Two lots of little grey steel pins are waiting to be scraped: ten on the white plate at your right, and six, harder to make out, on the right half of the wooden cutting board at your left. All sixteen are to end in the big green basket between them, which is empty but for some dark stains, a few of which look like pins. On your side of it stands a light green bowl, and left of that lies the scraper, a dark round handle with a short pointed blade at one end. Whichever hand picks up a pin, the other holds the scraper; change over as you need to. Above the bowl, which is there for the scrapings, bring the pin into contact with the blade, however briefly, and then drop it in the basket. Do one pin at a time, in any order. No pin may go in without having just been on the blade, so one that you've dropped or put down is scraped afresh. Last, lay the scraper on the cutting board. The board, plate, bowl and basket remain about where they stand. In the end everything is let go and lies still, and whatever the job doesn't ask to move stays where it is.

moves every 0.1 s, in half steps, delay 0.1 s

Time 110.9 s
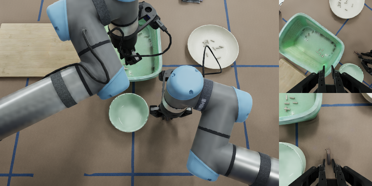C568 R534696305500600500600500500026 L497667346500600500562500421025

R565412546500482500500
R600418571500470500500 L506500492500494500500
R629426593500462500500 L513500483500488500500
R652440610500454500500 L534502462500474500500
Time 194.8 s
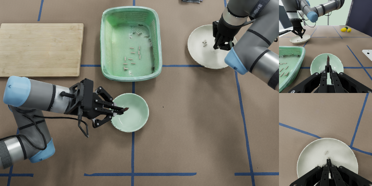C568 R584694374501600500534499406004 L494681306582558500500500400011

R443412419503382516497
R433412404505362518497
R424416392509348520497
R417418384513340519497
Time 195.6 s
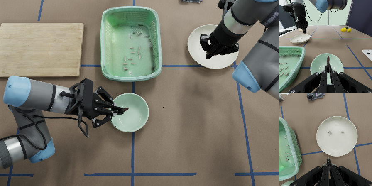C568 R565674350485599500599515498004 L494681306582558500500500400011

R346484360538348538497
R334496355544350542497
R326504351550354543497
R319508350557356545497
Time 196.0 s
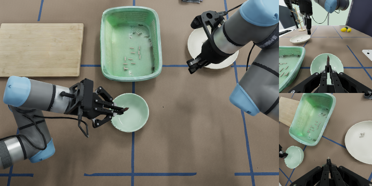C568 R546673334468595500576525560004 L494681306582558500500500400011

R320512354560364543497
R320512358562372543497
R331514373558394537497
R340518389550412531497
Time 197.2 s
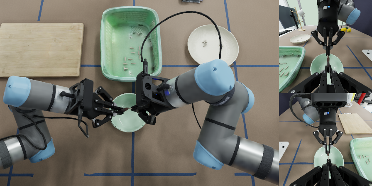C568 R504677305443582500500500600004 L494681306582558500500500400011

R496502500
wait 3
R504498502
R508496506
R515488525500500498496
R523482547
R527468591500502492496
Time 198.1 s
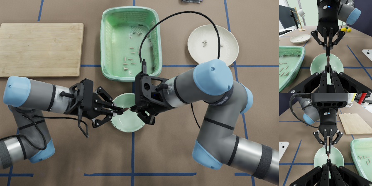C568 R504676306443582500500500600004 L494681306582558500500500400011

R525458625499502488496
R521458659499502482496
R514456683499500478496
R507476692500500472496
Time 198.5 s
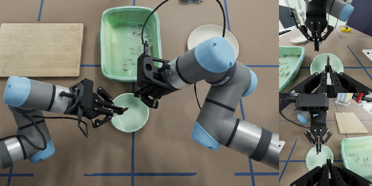C568 R507672321448585500500500600004 L494681306582558500500500400011

R503496694500500468496
R496530688500500464496
R492558681500500460497
R489574663500500460496
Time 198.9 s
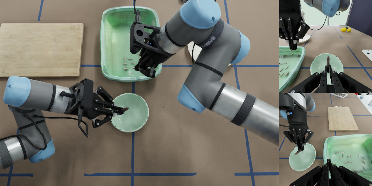C568 R506673344460592500500500600004 L494681306582558500500500400011

R488580647500500460496
R492568617500502468497
R495554592501502474496
R497536562501502482496
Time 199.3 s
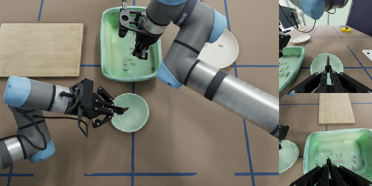C568 R505682360474597500500500600004 L494681306582558500500500400011

R500520538499500488496
R501510522500500494497
R503504514
R502500508
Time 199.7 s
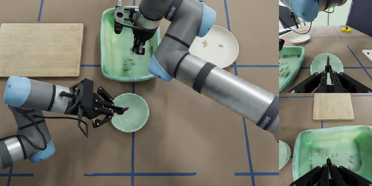C568 R504685364479598500500500600004 L494681306582558500500500400011

R502498506
R502498506
R502498506
R502498506
R502498506
R502496504
R500496504
hold
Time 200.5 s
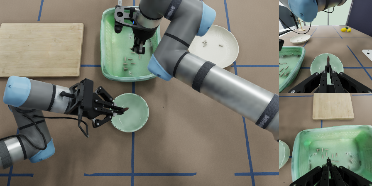C568 R505685365479598500500500600004 L494681306582558500500500400011

hold
hold
R500500500500500500522
R502500500500500500523
R510488501500506498522
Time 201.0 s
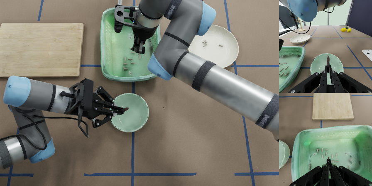C568 R504685365479598500500500600004 L494681306582558500500500400011

R516474503498510498522
R538446506496526496513
R560424507492538494500
R595410511487562491500
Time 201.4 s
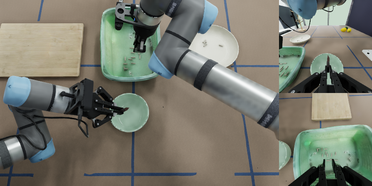C568 R507681366480598500506501600026 L494681306582558500500500400011

R625402513485582487500
R659422517483606483500
R685442520483624481500
R708468523483638479500
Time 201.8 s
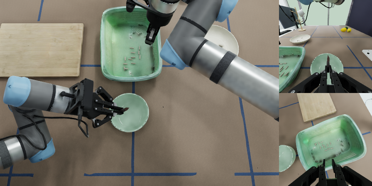C568 R519671367485599500535506593026 L494681306582558500500500400011

R724486524485648479500
R728508525489652479500
R730524525491654478500
R724550526495650482500
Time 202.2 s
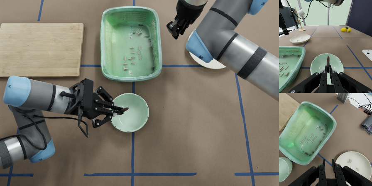C568 R545669370493600500582506557026 L494681306582558500500500400011

R716570524497646484500
R700596523501634486500
R685614522503624490500
R655618517504602492500
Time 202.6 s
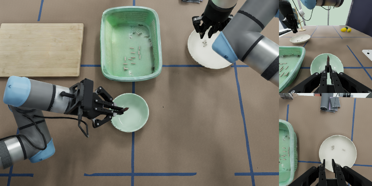C568 R573678374501600500600499494026 L494681306582558500500500400011

R629614513504584494500
R591594507502558496500
R560574505502538498500
R534550500500522498500
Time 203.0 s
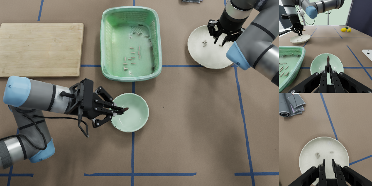C568 R586689376503600501593497464026 L494681306582558500500500400011

R518532499500510498500
R508520496
R504512496
R502506496
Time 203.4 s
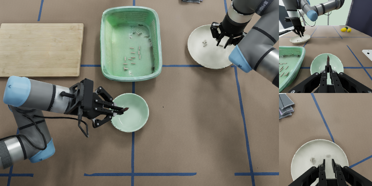C568 R589693376504600501591496458026 L494681306582558500500500400011

R500504496
R500504496
R500504496
R500504496
R500504496
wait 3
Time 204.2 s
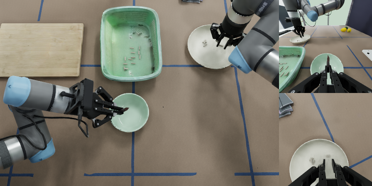C568 R589694376505600501591496458026 L494681306582558500500500400011

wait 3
R500500504
R500504504500496500500
R502510508500492500500
R505514510500488500500
R505518510500486500500
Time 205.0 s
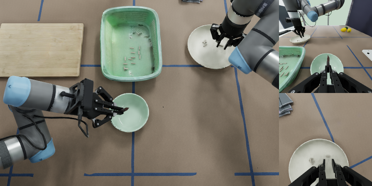C568 R589695376505600501591496459026 L494681306582558500500500400011

R505520510500486500500
R504518508500488500500
R502516504500492500500
R500512504
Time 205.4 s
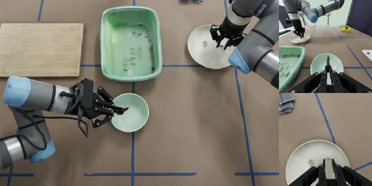C568 R590697377504600501593496464026 L494681306582558500500500400011

R500508502
R500506502500498500474
R498502502500500500474
R498502502500500500474
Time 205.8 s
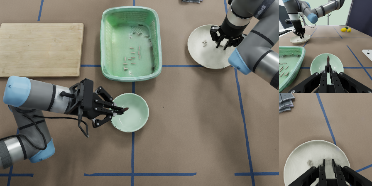C568 R590698377504600501594496465026 L494681306582558500500500400011

hold
R498500500500500500484
R498500500500500500484
R498490500500498500484
R498478498
R485456483498484504490
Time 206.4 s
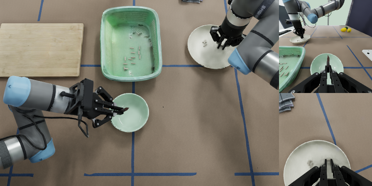C568 R590698377504600501594496466016 L494681306582558500500500400011

R476436467498470506490
R453412439499440512490
R431396412501414516490
R407388383503388522490
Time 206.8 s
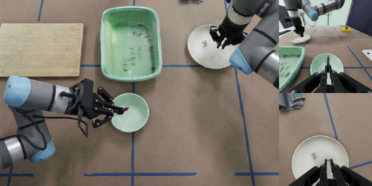C568 R587691373502600501597499477016 L494681306582558500500500400011

R390388362505370524490
R373400349510364528490
R361412343514362531490
R347436342520372535490
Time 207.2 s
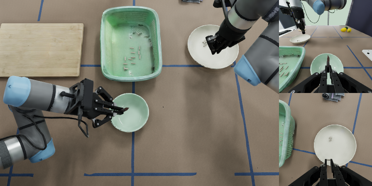C568 R574678358491600501596508527016 L494681306582558500500500400011

R333456345522380539490
R323476348526390541490
R315490350528396542490
R312498352532402544490
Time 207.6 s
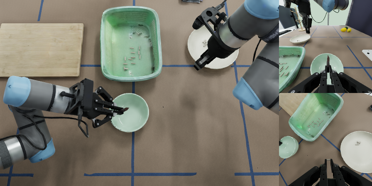C568 R555672340475597501568517571016 L494681306582558500500500400011

R310504352537406546490
R310506356538412544490
R312508360540416544490
R323510376536430536490
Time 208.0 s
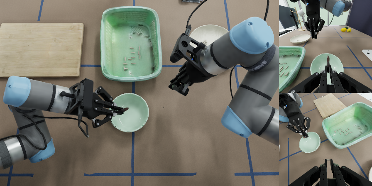C568 R532673323457590501532514594016 L494681306582558500500500400011

R332514391532442532490
R357514418523460523490
R379514441517474515490
R410510461510486507490
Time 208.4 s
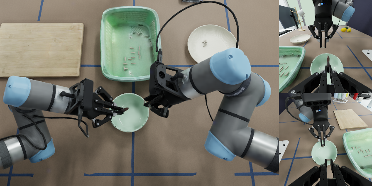C568 R510675308444583500504502600016 L494681306582558500500500400011

R433508478504492504490
R455506488
R472504494
R484502497
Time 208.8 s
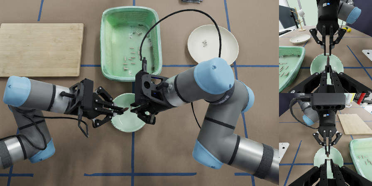C568 R503675306443582500501500600016 L494681306582558500500500400011

R490502499
R494502500
R494500500
R496500500
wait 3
R502498502
R506496504
R515490523
R522484541502500496490
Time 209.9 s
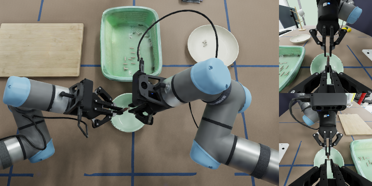C568 R502676305443582500500501600016 L494681306582558500500500400011

R529474583502500492490
R530466614501500488490
R526462649501500484490
R524460673501500480490
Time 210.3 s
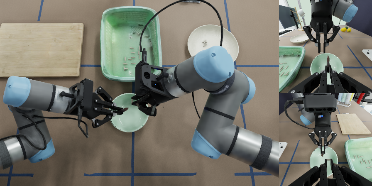C568 R505672315446584500500500600016 L494681306582558500500500400011

R522478681501500476490
R520494683500500470490
R520528675500500464490
R519558667500502458490
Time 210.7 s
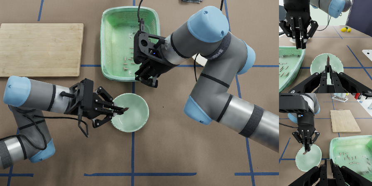C568 R507670334454589500500500600016 L494681306582558500500500400011

R516574649500502458490
R515584633500502458490
R514572605500500466490
R513560581498500472490
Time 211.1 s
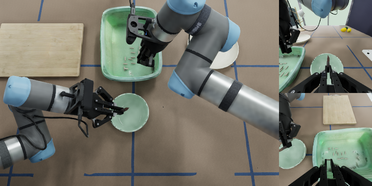C568 R509680353471596500500500600016 L494681306582558500500500400011

R509538554499500482490
R506522534499500488490
R505510520500500494490
R503504512
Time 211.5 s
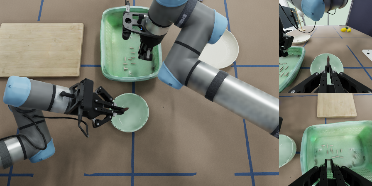C568 R510685359478598500500500600016 L494681306582558500500500400011

R503500510
R502498508
R502498506
R502498506
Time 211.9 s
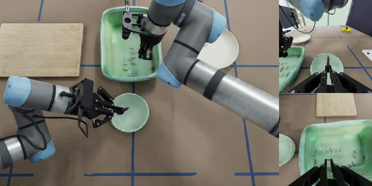C568 R510685360479598500500500600016 L494681306582558500500500400011

R500498506
R500498504
R500496504
R500496504
R500496504
R500496504
R500496504
R500496504
R500496504
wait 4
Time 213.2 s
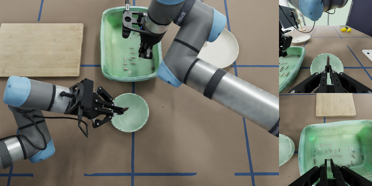C568 R510685360479598500500500600016 L494681306582558500500500400011

hold
R500502500500500500514
R500502500500500500510
R508490502498508498510
R514478503498514498510
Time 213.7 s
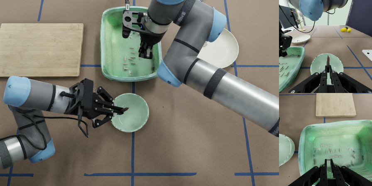C568 R510685360479598500500500600018 L494681306582558500500500400011

R535448508494534494508
R553426511490552493500
R579412518485578489500
R599404523481598487500
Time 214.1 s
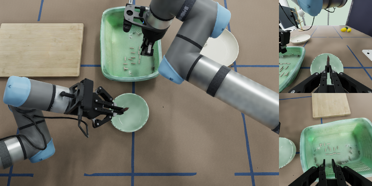C568 R514678361481598500516503599026 L494681306582558500500500400011

R620422527481618483500
R634442531481632481500
R644468534483644481500
R650486536485652479500
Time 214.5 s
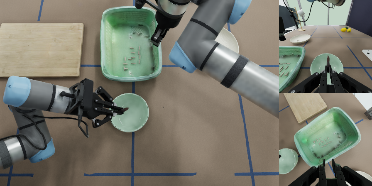C568 R526669364487599500555507583026 L494681306582558500500500400011

R654506538487656481500
R656520537489658483500
R658546539491660486491
R658568539493660490491
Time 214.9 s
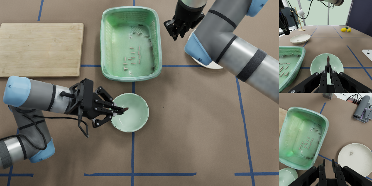C568 R543669369495600500594505534026 L494681306582558500500500400011

R650598538496652494491
R644622536498646498490
R622626529498622500500
R601624522498600502500
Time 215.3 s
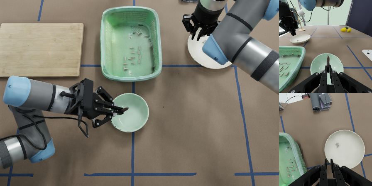C568 R563681374498600500593502464017 L494681306582558500500500400011

R573600514498570502500
R549578509500544502500
R530552504500526500500
R516534499500512500500
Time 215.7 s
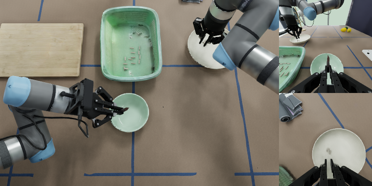C568 R570691376497600501580503441016 L494681306582558500500500400011

R508522498500506500500
R506514496
R504510496
R504508496
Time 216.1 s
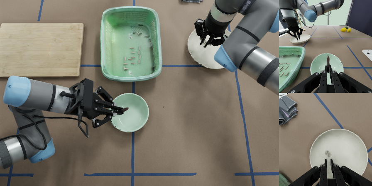C568 R571693377497600501578503438016 L494681306582558500500500400011

R504508496
R502508496
R502506496
R502506496
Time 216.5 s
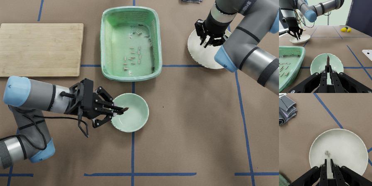C568 R572693376497600501578503438016 L494681306582558500500500400011

R502504498
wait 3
R500504500
R502506500
R504512502
R504516504
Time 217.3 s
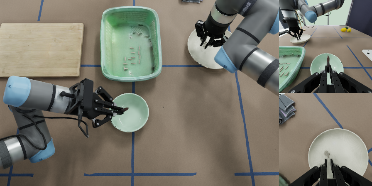C568 R572695376497600501578503437016 L494681306582558500500500400011

R504520506
R502520506
R500518506
R498514504
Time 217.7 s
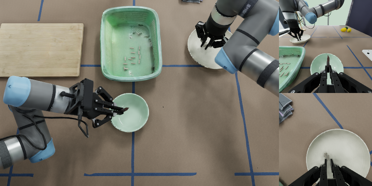C568 R573697377497600501578503437016 L494681306582558500500500400011

R498510502
R496506502
R496502502500500498484
R496500502500500498484
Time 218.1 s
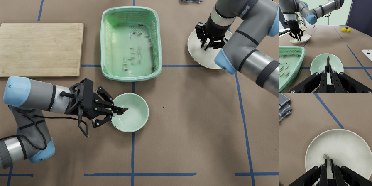C568 R573698377497600501578503437016 L494681306582558500500500400011

R496498502500500500484
hold
R498498500500500500495
hold
